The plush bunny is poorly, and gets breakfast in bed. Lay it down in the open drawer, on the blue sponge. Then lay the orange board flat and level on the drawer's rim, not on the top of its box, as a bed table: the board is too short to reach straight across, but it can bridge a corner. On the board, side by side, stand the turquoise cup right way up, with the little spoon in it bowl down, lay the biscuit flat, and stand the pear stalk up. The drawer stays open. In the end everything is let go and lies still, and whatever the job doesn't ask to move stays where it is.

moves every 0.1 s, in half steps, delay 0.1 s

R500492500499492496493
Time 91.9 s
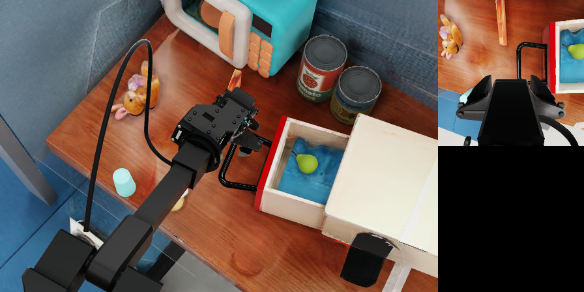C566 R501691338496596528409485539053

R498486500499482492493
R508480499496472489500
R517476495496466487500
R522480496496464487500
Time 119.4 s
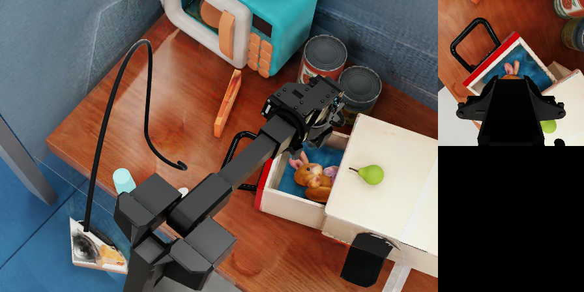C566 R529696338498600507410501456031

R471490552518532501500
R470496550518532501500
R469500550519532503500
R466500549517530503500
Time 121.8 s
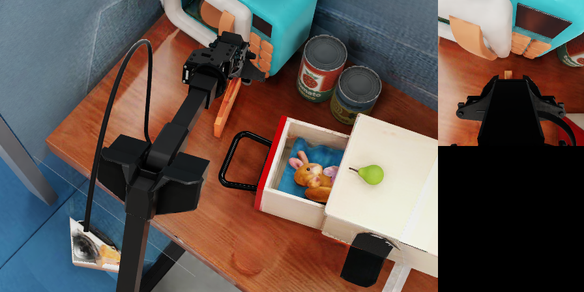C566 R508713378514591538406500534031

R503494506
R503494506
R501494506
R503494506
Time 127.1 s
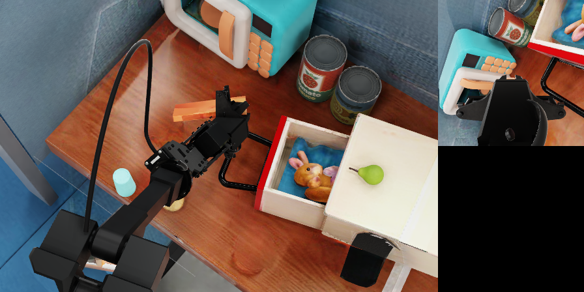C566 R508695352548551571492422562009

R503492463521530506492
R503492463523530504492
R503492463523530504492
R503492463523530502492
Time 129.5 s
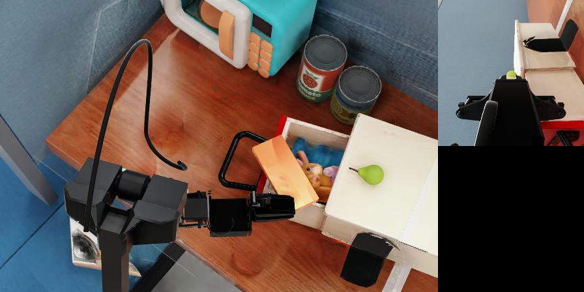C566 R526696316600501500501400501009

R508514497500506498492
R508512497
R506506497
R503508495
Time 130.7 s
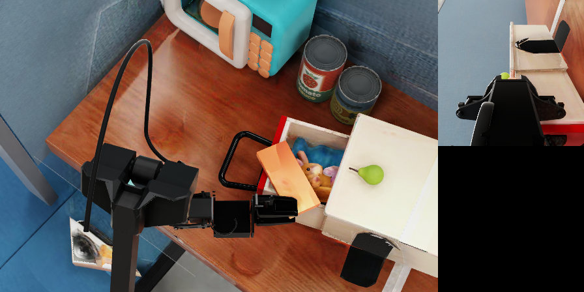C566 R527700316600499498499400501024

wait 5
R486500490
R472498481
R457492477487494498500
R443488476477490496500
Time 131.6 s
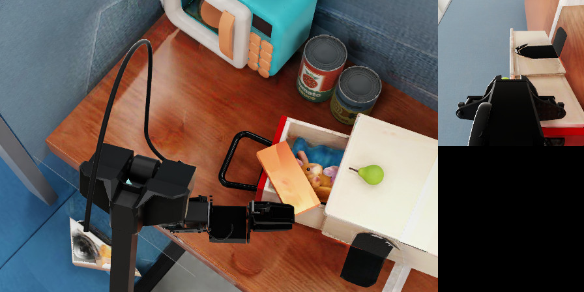C566 R525700313600499495499400501024

R443484488470486493529
R447486501464482492529
R448492505464482492517
R447496508464482492500
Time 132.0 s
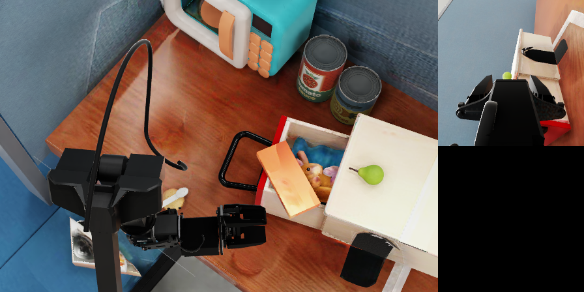C566 R515698310600494502493402521052

R447498510462480491500
R447498512462480491500
R449502511462482491500
R448502514464482490500
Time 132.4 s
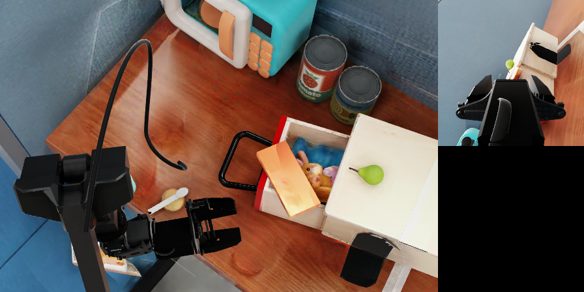C566 R504697312598490516484413546053

R448504514462482491500
R448506514464480490500
R448508516464480492500
R448510514462482491500
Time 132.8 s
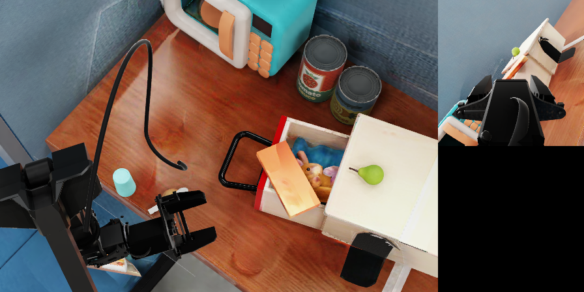C566 R495698314595489528473429565053

R450508513464482492500
R450510515464482492500
R448512518466482494500
R448512518466482494500
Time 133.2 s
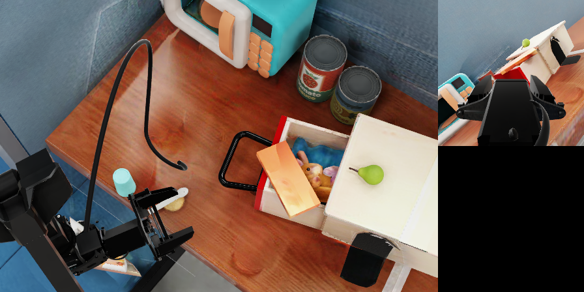C566 R486699316591491539461451578053

R448512516464482494500
R448512516466484494500
R448516518466484492500
R446518518466484494500
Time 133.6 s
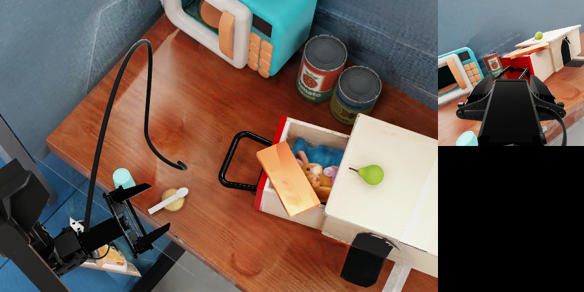C566 R477702320587496549452476584053

R441522521473486497500
R431528525481488497500
R433530524486490499500
R450522515489492498500
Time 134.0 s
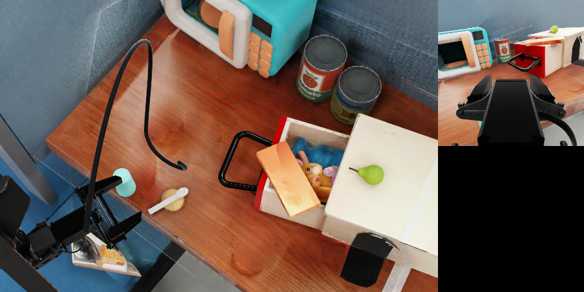C566 R465706324584502554446490584053

R468524514490494500500
R477530516489494498500
R480530516489494498500
R484526513492496499500
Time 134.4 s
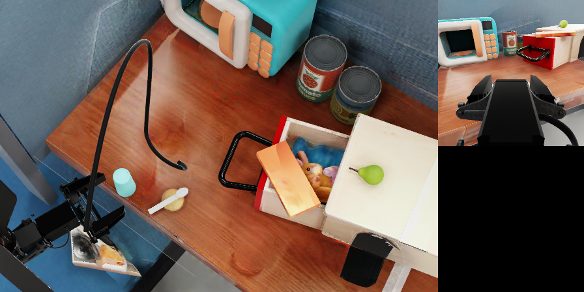C566 R461711327583504555445495583053

R486520513492496499500
R488518510494494499500
R490516510496496501500
R489514508494496499500
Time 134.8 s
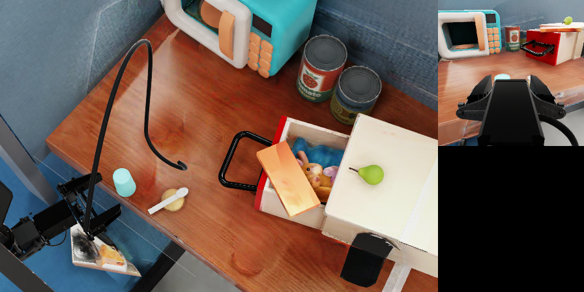C566 R459714328583505556444497583053

R488514510494496499500
R487514508494494499500
R491510508496494501500
R495504505
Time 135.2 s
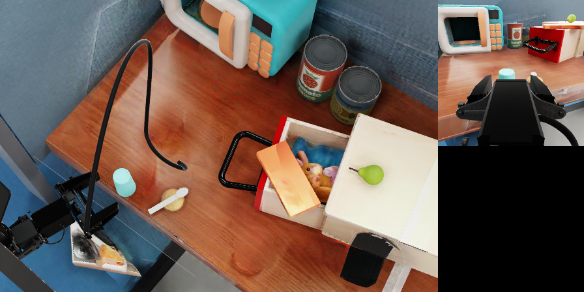C566 R458716329583505556444500583053

R496504503
R494504503
R494502503
R496502503
R496502503
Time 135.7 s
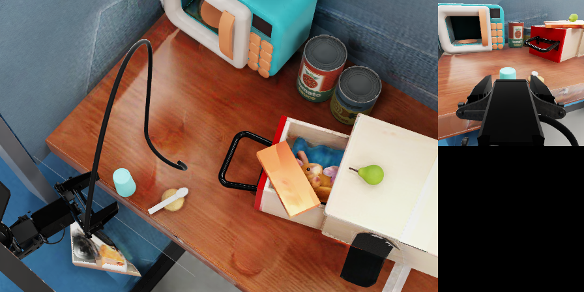C566 R458716330582506557443500582053

hold
hold
R514512512
R530524521500500502500
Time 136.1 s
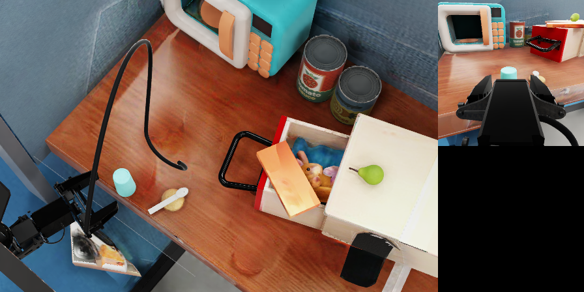C566 R457716330581506558441501581053

R538524520
R536518518
R527512513
R520510509
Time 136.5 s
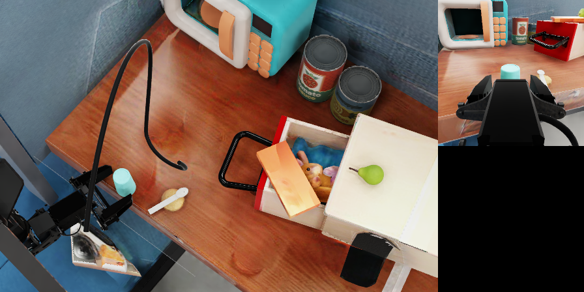C566 R463721335581507559441501581053

R513506504502504502494
R506502501502502502494
R502500502500500502487
R502500500500502502487
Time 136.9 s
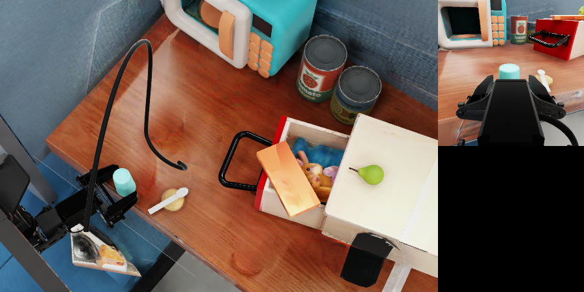C566 R464721335581507558441501581045

R504500499502502500487
R502500500502502500487
R502500500500502500487
R502500500500502500487
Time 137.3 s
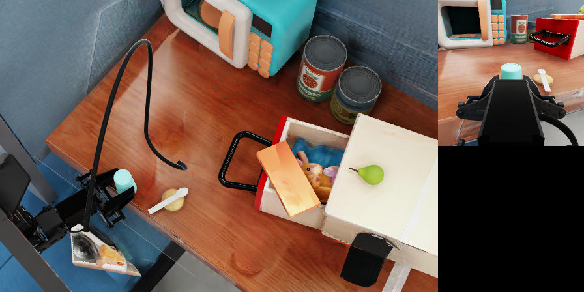C566 R464721335581507558441500581030

R502498500500500500494
R500500500500500500494
R502482498500502500494
R504464497500502498504
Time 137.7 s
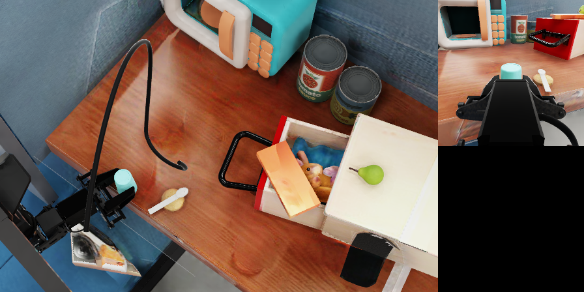C566 R464721335581507558442500581030

R502432498
R503410495
R503438495
R503474495
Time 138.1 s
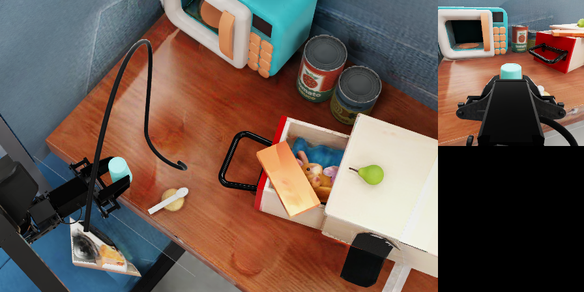C566 R464710336581508559441499581030

R503496495
R503498495
R503498495
R503498495
hold
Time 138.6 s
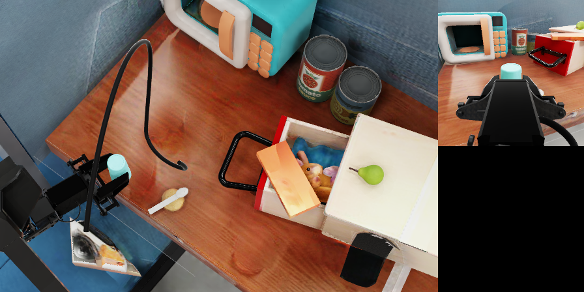C566 R464708336581508558442499581030

hold
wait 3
R535478492505512503500
R570456483507522507500
R582454481509528506500
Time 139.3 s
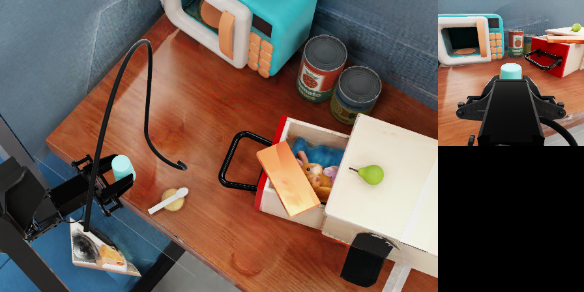C566 R470704334585508553447497585030

R576464484509530506500
R567472486509526506500
R568472484511528506500
R570472483513530506500
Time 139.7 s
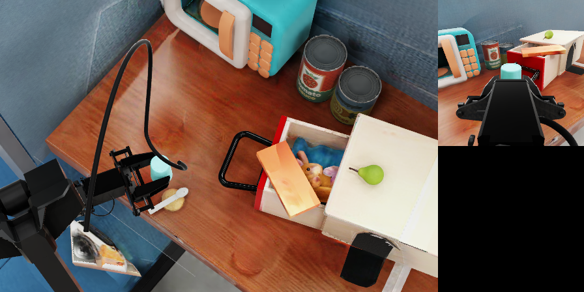C566 R484697330593509536464490593030

R557478488511526504500
R555480488511520504500
R557478490513516506500
R542484494505494507500
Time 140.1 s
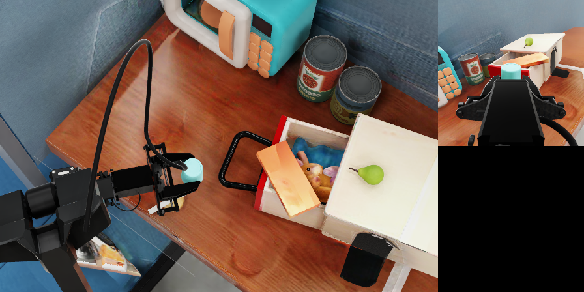C566 R496693327597508521481482596030

R522494500497470509500
R512498500496462509500
R512494500496464509500
R512496498496464511500
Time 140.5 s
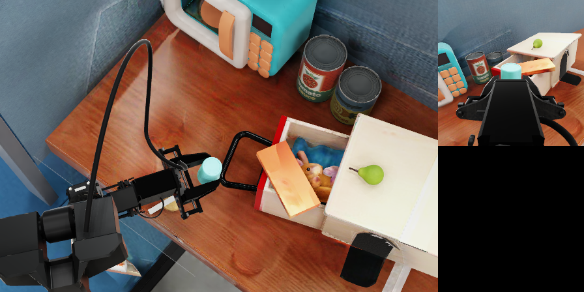C566 R499692328589515543459484590030

R514496497496464511500
R517494495494466511500
R519492492494466509500
R523492492491468504500
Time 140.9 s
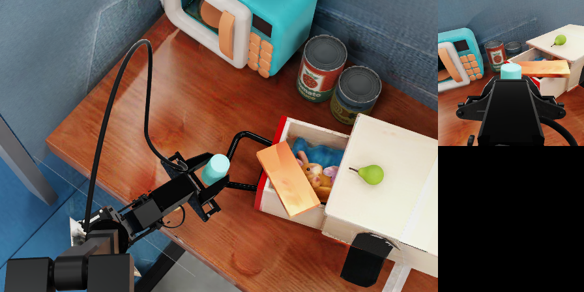C566 R501691328571524566435485575030

R527490491486472501500
R531490490481476497500
R531488490480478491500
R529490491479480487500
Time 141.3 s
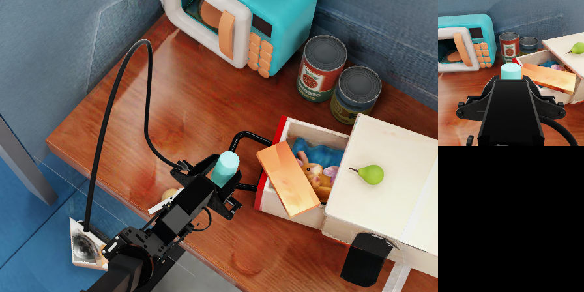C566 R503690328556532576420495560030

R529490491477482486500
R526490495475484484500
R524488498474486482500
R520490498474484480500
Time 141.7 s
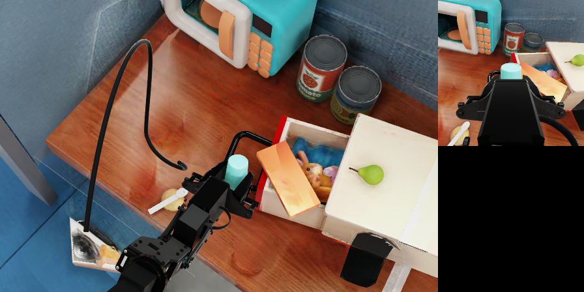C566 R507690326547542577412513547030

R518488499474482480500
R518490499472484481500
R518490499474486478500
R516492499474486478500
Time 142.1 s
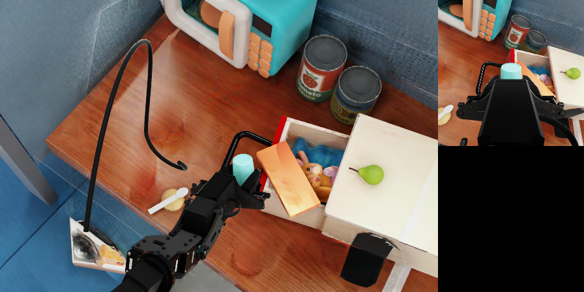C566 R509689325543552574410533530030

R516490497472486479500
R514492499471486477500
R513494502471486477500
R513494502471484477500
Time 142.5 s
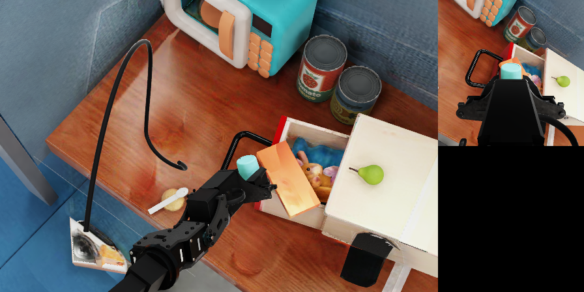C566 R513689324545561566415552509030

R513494502471484477500
R511494502471486475500
R511492504471486475500
R509494504471486475500
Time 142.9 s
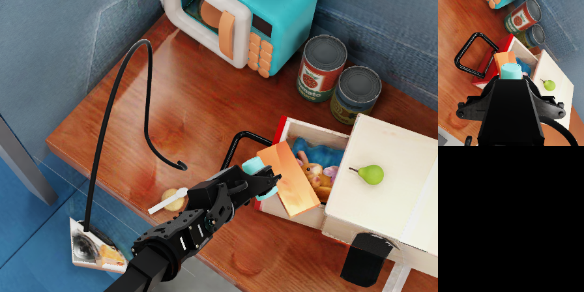C566 R515688323549565557426566489030

R509496504473486474500
R509496503473488474500
R509496503473488474500
R509494506475488472500
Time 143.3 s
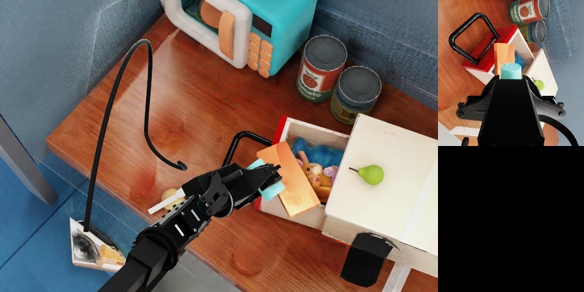C566 R517687322556567549439573470030

R509494506475488472500
R509494504475488472500
R509494504475488472500
R509496504475488472500
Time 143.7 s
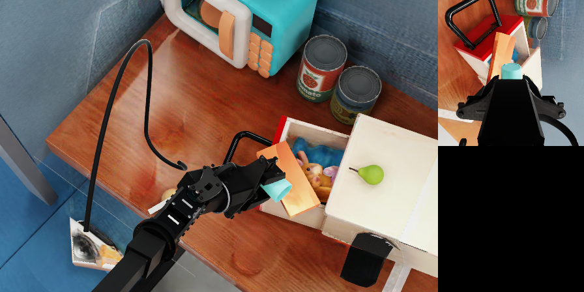C566 R519687322564564542456576452030

R507496505474488470500
R507496503474488470500
R507498503474488470500
R509498503476490470500
